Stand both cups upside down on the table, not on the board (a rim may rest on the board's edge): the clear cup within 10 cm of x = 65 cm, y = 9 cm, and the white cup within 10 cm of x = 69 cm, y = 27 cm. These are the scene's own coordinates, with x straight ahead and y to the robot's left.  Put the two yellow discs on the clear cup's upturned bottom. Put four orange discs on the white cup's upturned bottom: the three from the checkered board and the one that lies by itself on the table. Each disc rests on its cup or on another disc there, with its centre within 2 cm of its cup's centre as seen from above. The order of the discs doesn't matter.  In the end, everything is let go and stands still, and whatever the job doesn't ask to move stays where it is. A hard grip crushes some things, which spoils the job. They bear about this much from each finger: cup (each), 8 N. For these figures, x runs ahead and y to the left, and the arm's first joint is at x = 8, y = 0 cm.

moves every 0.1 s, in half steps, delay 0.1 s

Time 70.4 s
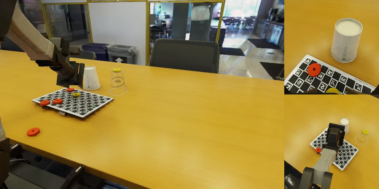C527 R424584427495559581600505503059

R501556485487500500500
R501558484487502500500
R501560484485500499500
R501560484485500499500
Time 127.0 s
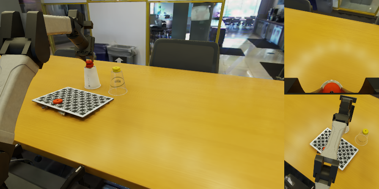C527 R435562461502559581600501497035

R498496499502500501515
R498496499502500501515
R498498499502500501508
R500496500
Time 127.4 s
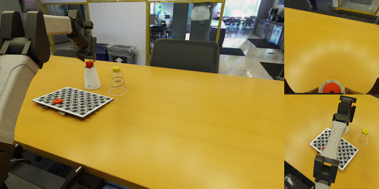C527 R435562461502559581600501497051

R499492502
R499486504
R499486504
R499462502508500501500
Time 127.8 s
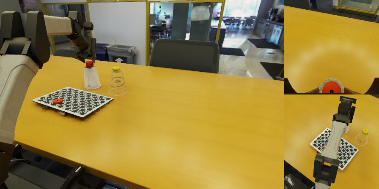C527 R435563460502559580600501497049

R500438500513500500500
R492418493516498501500
R484398486521496501500
R475400462517496500500
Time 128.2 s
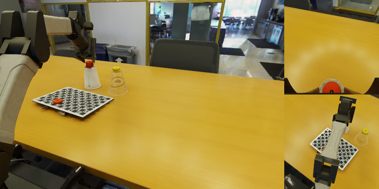C527 R435563460502559581600501497049

R470410447515494501500
R458442426510492501509
R447472416506490502509
R439498407503488503506
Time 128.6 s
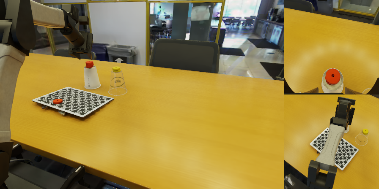C527 R433557449501558581600501498056

R437506406503488503500
R439508400507488505500
R440504399511486506500
R439502396514486507500
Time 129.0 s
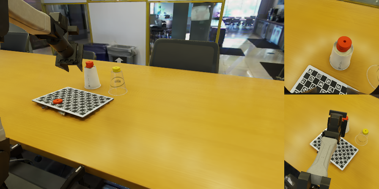C527 R425567429497564577600501503060

R436504397516484508500
R437508402516482510500
R437512406516482510500
R449504434514486509500
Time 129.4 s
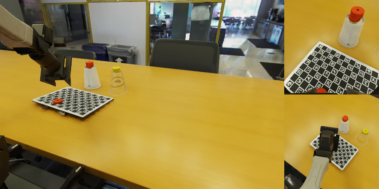C527 R418575407492565576600502509060

R458494456512488508500
R471490486509492510500
R479494495504496508500
R481492500502496507500
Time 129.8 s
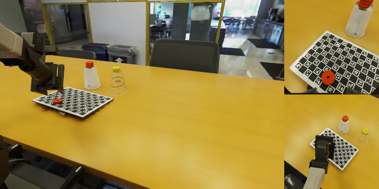C527 R415579398488564576599502513060

R483490500502496507500
R483492500502496507500
R483490500502496507500
R481490500502496507500
R483490500502496507500
R483490500502496507500
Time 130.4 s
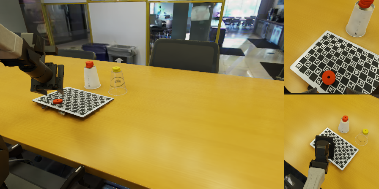C527 R414579398488564576599503513060

R487492502502498505500
R493492502
R497492503
R499492502
